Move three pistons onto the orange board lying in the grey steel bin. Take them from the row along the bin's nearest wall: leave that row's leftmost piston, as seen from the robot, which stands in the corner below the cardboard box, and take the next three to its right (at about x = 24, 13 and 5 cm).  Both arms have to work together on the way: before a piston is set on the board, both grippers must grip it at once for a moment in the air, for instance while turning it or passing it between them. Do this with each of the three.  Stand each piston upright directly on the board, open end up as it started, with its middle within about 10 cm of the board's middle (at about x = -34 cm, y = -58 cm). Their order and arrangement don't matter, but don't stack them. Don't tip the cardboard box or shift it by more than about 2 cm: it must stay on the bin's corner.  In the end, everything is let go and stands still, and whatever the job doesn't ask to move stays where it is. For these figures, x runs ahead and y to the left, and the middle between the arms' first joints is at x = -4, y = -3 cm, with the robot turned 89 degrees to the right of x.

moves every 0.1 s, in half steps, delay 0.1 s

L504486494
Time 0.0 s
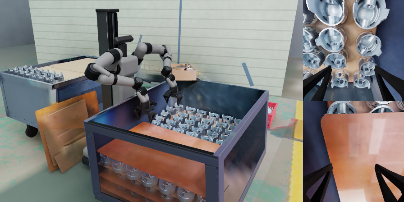C520 R486680648498600501582502443089e413593631 L539679722500600501417499555089e526591796

L513468485
L524438467
L534416452
L543402432492494500500e510458463
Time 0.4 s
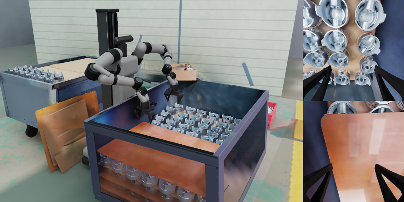C520 R486680648498600501582502443089e413593631 L541670717499600502417498556089e527588793

L542398420486492505500e512460459
L547396402482492503500
L539406392480492505500
L530430384482492509500
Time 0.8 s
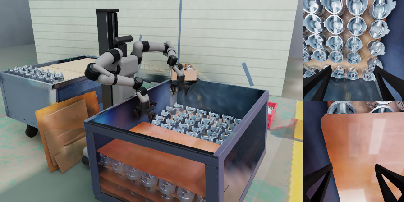C520 R486680648498600501582502443089e413593631 L551650699496599490414502551089e531585783

L528444380485490511500
L526454373483492511500
L523460367483492511500
L522468373482492509500
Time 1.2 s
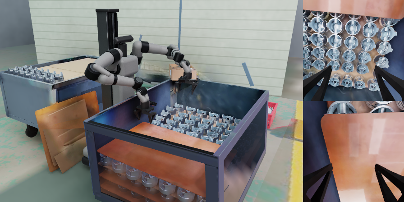C520 R486680648498600501582502443089e413593631 L557642675489597479410499544089e536589766

L520470379484492507500
L517472399488496505500
L514478417494498502500
L507476440
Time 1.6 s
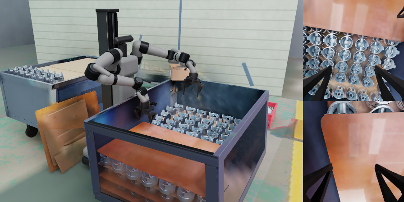C520 R486680648498600501582502443089e413593631 L561639656486595472408498540089e537592750

L504472456496502498500
L503482478
L506494494
L504498500
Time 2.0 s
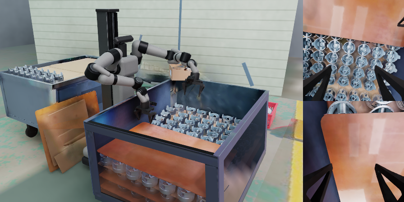C520 R486680648498600501582502443089e413593631 L561637650486595471409499541089e536591744

L506494500
L506492500
L506492500
L506494500
L506494500
L506492500
L506492500
L506492500
L506494500
L506494500
L504494500
L504494500
L504494500
L504494500
L504494500
L502496498
L502496498
L502496500
L504496500
L502496498
L502496498
L504496500
L504496500
L502496500
hold
R504502504e504502500
R515506517504498498500e512504497
R530512535510496494500e524510497
R541518554516494491500e538512496
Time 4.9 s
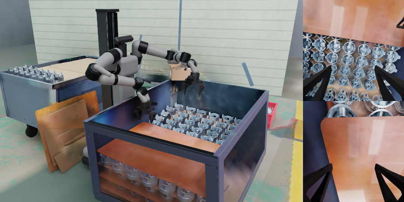C520 R489682651500600504583502444089e416594630 L561637650486595471409499541089e536591744

R552520570517494489500e552514495
R560520583519492489500e564516497
R569516593521492487500e574514500
R571512599521496487500e580510506
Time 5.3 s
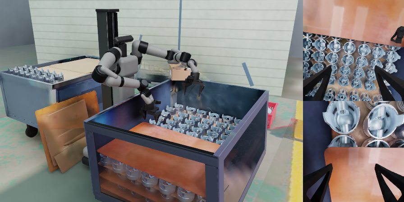C520 R500686666507598518585504447089e427596630 L561637650486595471409499541089e536591744

R569510601519498487500e587506512
R567506599515500489500e589502518
R561504593512502491500e589498524
R558502585510504492500e586492530
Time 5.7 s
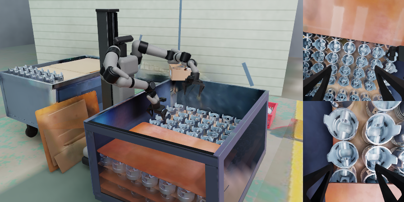C520 R512688685515594530584504446089e443597633 L561637650486594471409499541089e536591744

R552502575506506492500e578490532
R545502562502508492500e570488535
R539500550500506494500e560488533
R532502536498506496500e550488532
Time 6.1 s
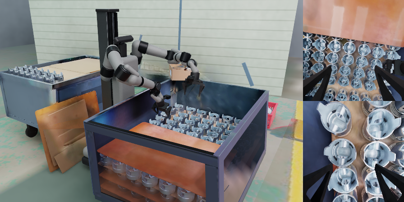C520 R520689698520593531581502442089e457596639 L561637650486594471409499541089e536591744

R525502525498506496500e537490524
R515502515e521494515
R506500506e508496508
hold
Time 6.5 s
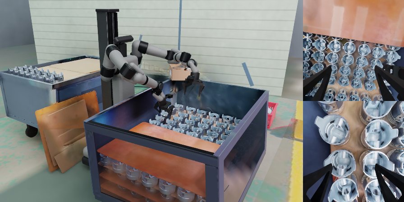C520 R524689702523593530580500440089e462595642 L561637650486594471409499541089e536591744

hold
hold
hold
R500502498500502500460
R500502498500502500460
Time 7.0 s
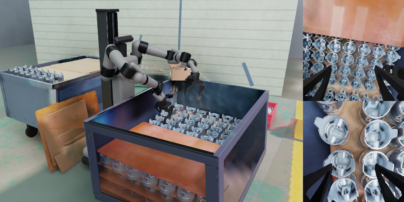C520 R524689702523593530580500440075e462595642 L561636650486594471409499541089e536591744

R500506500500500500460
R500508500500500500471
R498516500500500500487
R494522500
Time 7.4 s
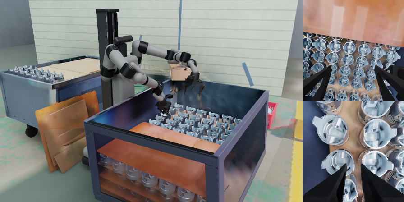C520 R524690701523593530579500439025e463595642 L561636650486594471409499541089e536591744

R490536502
R494544502
R498546502
R498542502
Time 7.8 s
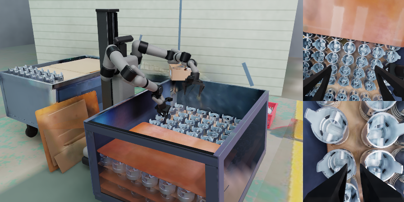C520 R523698701523593530579500439025e464599643 L561636650486594471409499541089e536591744

R500532504
R498524504
R500512502500498500474
R502504498500498500474
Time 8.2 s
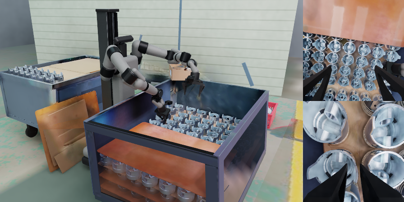C520 R523702701523593530579500439012e464603643 L561636650486594471409499541089e536591744

R502500500500500500488
R500500500500500500491
R500500500500500500491
R500500500500498500491
R500484500
R502468500
R500430502
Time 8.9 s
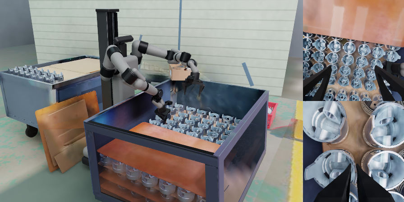C520 R523701701523593529580499439010e464600643 L561636650486594471409499541089e536591744

R504398502
R510370498
R508362492
R496370464508500492491
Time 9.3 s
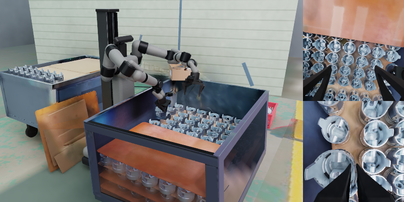C520 R523679701522593530579500439010e456588641 L561636650486594471409499541089e536591744

R489382438515502487491
R479418393527504477491
R480436373536504464491
R469458359540506466491
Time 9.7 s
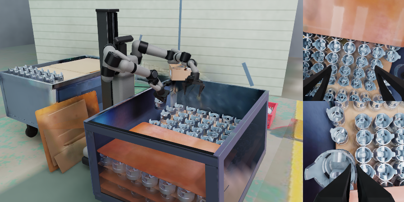C520 R522659685537580547580498440010e435577637 L561636650486594471409499541089e536591744

R463474364543506470491
R483478365542506468491 L488504495
R501476360542506466491 L473508489498502502500
R515484363542504466491 L443514477490514506500
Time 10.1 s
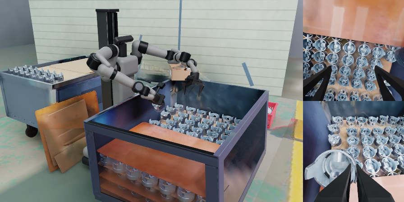C520 R518654658554552566578498437010e417583634 L560636649487594470409501542089e536593744

R524488375544502468491 L418522468485522513500
R535496390543502470491 L402530465481530517500
R543498406541500470491 L404530465479530517500
R542500428529498479491 L416526470483524515500
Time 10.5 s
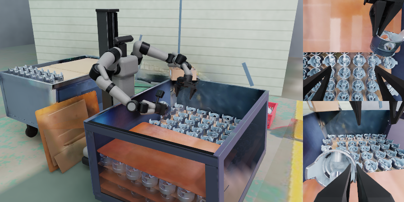C520 R524652632564519574576500435010e422597629 L542639642472588462419500559089e537600745

R539502444517498487491 L431522473487518513500
R530492464510498494491 L447514479490512508500
R527482475506500494491 L451508482494508506500
R512488491 L476504491e498496494
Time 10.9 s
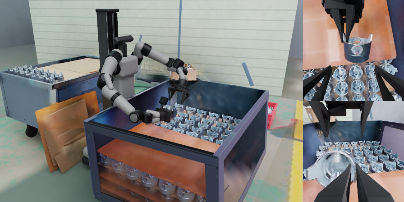C520 R530652623565511576576500435010e430607628 L533643639465584459424500565089e537606745

R504496498 L492502496500500502500e500490498
hold
R500496502
R502492500
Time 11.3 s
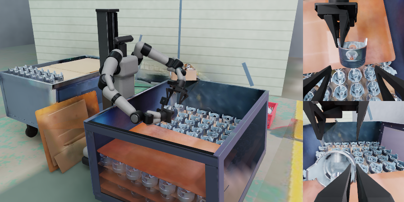C520 R530653623565510575576501435010e431608628 L531643638464584459425500566089e537606745

R502492500
R502492502
R502490502
R502490502
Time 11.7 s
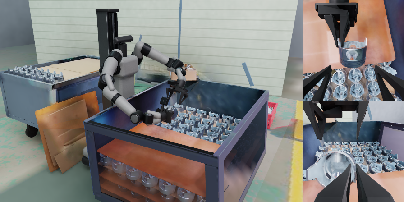C520 R530653623565510576576501435010e431608628 L531643638463583459424499566089e537606745

R502492500
R502492500
R502492500
R502492500
R502492500
R502494500
R502496500
hold
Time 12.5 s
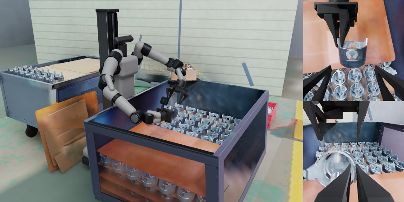C520 R530652623565509576576500435010e431608628 L531643638463583459424499566089e537606744

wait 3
L498514496
L496530492
L487550485
L481558479
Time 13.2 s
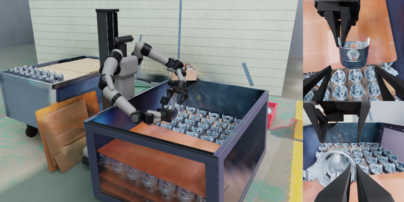C520 R530652623564509576576500435010e431608628 L531647637464584458424500565089e536607743

L479554477
L479544477
L481532481
L483528487
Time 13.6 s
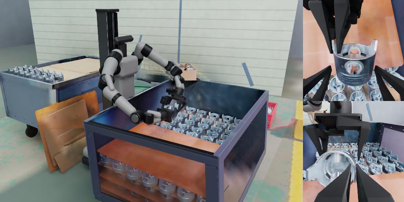C520 R530652623564509576576500435010e431608628 L528656633464584459424499565089e535612740

L494514492500502498485
L498502498500502498485
L500496498500502498492
L500500500500502498493
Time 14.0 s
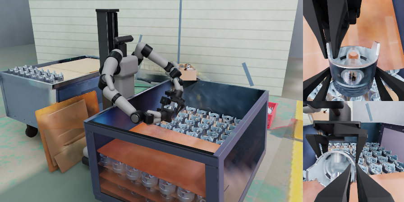C520 R530652623565509576576500435009e431608628 L527658632464584459424499565083e535613739

L500502500500502498492
L500502500
L500502500500502498514
L500502500500500500508
L506488506500500500506
L509474512
R491504486 L521442527
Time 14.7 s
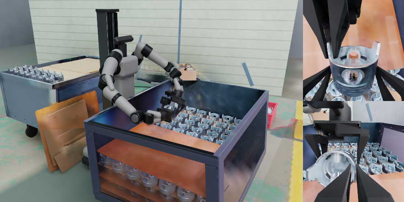C520 R530652623565509576576500435009e431608628 L527656633464584459424500565089e535611741

R483510475498500502491 L534418540
R472520451487508519491 L567414553508486494500
R463524440478516531491 L585422558517474489500
R458520430466520540491 L601446553523468487500
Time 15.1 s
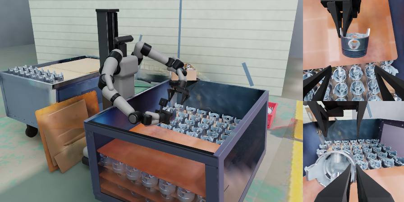C520 R525657616565522573574504433009e430605629 L538642642470587461420499559089e537602745

R462510430464522540491 L608464543523468485500
R467508440464518542491 L598484535519472487500
R467510442466518542491 L573492526516478491500
R465510438464518542491 L547496518510488496500
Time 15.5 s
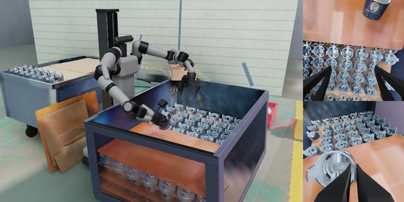C520 R518661603562556554561508421009e426593629 L559636649485594468409500542089e536591745

R463510436464520542491 L528496509506496498500
R465512436464520542491 L508496502
R467516440464518542491 L500500500
R471530445466516538491 L496502500
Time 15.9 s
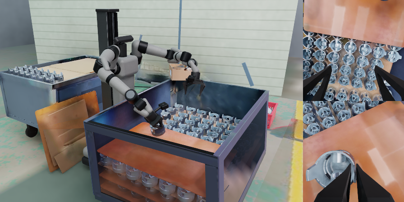C520 R509665591547583530547506412009e427585631 L563636650487595470408500539089e535590744

R471542445468514536491 L496502500
R474564455481510523491 L496502500
R482576469492504508491 L496502500
R489570483 L496502500
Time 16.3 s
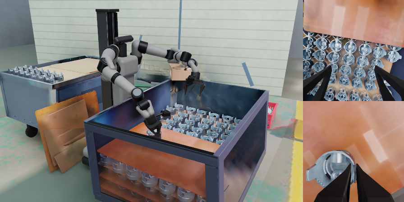C520 R506675583536592516540501408009e432586632 L563636650487595470408500539089e535590744

R490560493 L496502500
R496534494
R501514490
R500512492
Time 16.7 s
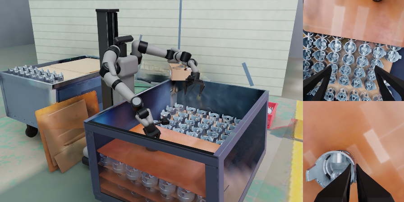C520 R505684583535592517540502408009e434592631 L562636650487595470408500540089e535590744

R496516492
R496518492
R494522494
R492526494
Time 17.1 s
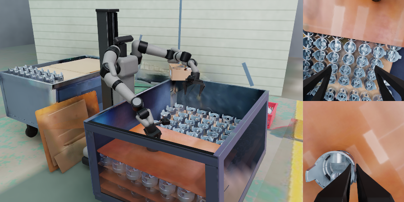C520 R506684582536592517540501408009e435592631 L562636650487595470408500540089e535590744

R490530497
R488530499496500504491
R486528501496498504491
R486528501496498504491
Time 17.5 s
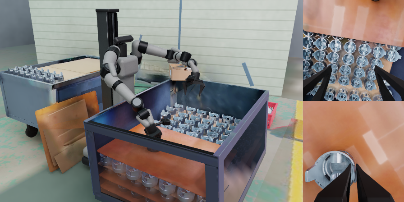C520 R507684582537592516540500408010e435593631 L562636650487595470408500540089e535590744

R486528501496500506491
R486528501496500506491
R486528501496500506491
R486528501496500506491
R486528501496500506491
R486522501496500506522
R486518501496500506522
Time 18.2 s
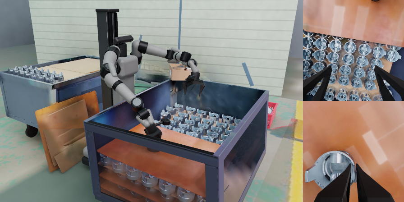C520 R507684582537592516540500408012e435593631 L562636650487595470408500540089e535590744

R486510501498500506519
R488498499
R490484499
R490468499
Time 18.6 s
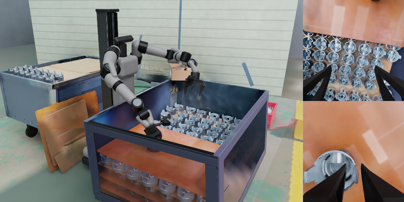C520 R506684582536592516540500408030e434591631 L562636650487595470408500540089e535590744

R488434503
R488410509
R501422554498494500500
R507448596496490500500
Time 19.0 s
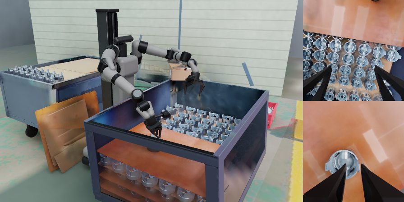C520 R507668586535592516541500409030e430583633 L562636650487595470408500540089e535590744

R509486630498484502500
R509502632498482502500
R508504624498480502500
R510502624498480502500
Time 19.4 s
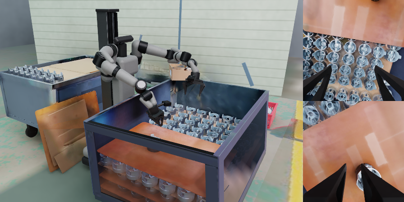C520 R510667615532592521553501416030e425576635 L562636650487595470408500540089e535590744

R512506628496480502500
R515510631496478500500
R517514637498478500500
R517516633498478502500
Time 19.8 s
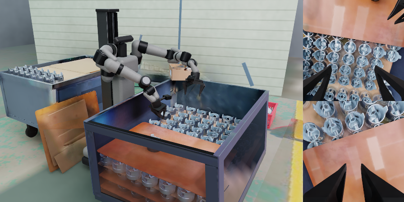C520 R514668641530592525565499424030e427574637 L562636650487595470408500540089e535590744

R517520633498478502500
R521524635500476502500
R521530635500476502500
R521534635498478502500
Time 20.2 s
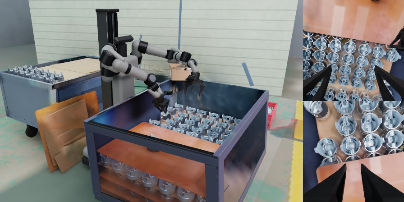C520 R520671667525592528576499435030e438576638 L562636650487595470408500540089e535590744

R521540637500480502500
R527538639500482500500
R529544633500490502500
R531550631
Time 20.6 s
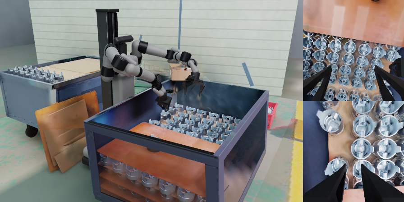C520 R525677694522593531582500443030e455585641 L562636650487595470408500540089e535590744

R534554618
R530556617
R527550593
R522542577
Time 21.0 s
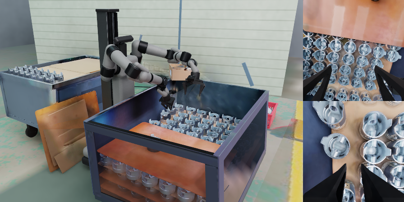C520 R532687716521592532583500444030e471598649 L562636650487595470408500540089e535590744

R512540545
R505540524
R502520510
R502502498
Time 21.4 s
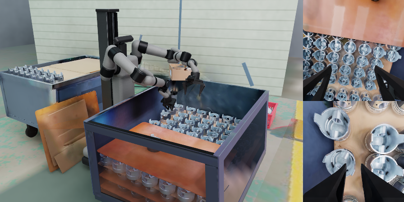C520 R534692724520592533582502443030e477604654 L562636650487595470408500540089e535590744

R502496496
R502500494
R500504494
R498504494
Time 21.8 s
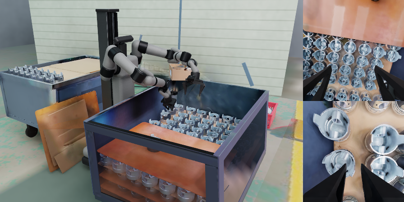C520 R535691724521592532582501443030e477605655 L562636650487595470408500540089e535590744

R498504494
R500504494
R498504494
R498504494
R498504494
R500504494
R498504494
R498504496
R498504496
R498504496
R498504496
R498504496
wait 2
R498518500
R496534500
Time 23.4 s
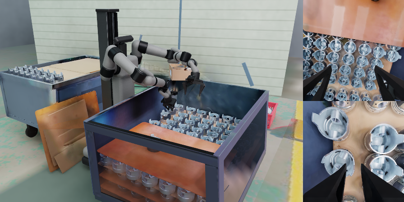C520 R535692723521593531582501443030e477606655 L562636650487595470408500540089e535590744

R496548500
R500552500
R502542504
R500532506
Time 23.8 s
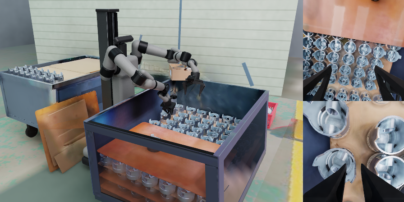C520 R534701723520593531582501443030e478609656 L562636650487595470408500540089e535590744

R502514504502500498470
R502506500500500500470
R504500498500500500483
R502500498500500500489
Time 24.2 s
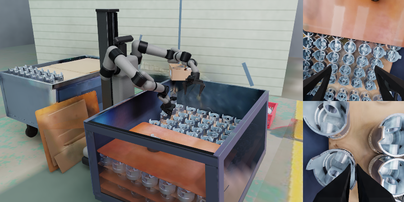C520 R534702724521593531582500443011e478611657 L562636650487595470408500540089e535590744

R502502498500500500489
R502502500500500500489
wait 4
R502484498
R502468498
R497432488
R495402480
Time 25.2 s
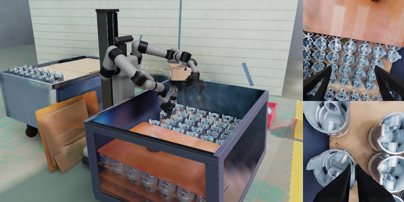C520 R532697723520593530583501444011e476606654 L562636650487595470408500540089e535590744

R490380460
R483378445
R476384425504502496490
R476390415508502494490
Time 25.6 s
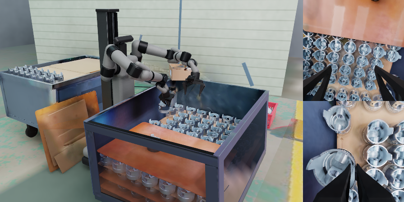C520 R529674714521592532583500444011e465592646 L562636650487595470408500540089e535590744

R470418389519506485490
R476434375531506472490
R467456359537508470490
R461470358537510472490
